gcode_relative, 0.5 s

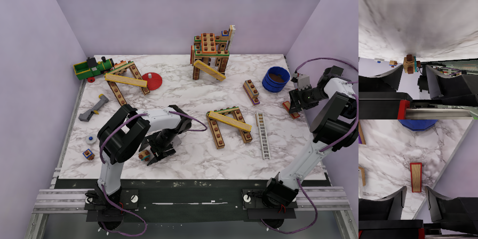R 392 -507 44, 37 15 -92, 37 -93 0, 54. L 167 180 32, -22 47 -86, -83 -55 -9, 65. Camera -107 49 848, 48 -1 -88, -1 -100 0

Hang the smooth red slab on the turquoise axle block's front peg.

T1 G91 G1 X1.2 Y0.2 Z-8.7 A0.0 B0.0 C0.0 S53.4
T2 G91 G1 X-3.6 Y6.1 Z-7.1 A-0.2 B0.2 C-0.1 S64.5
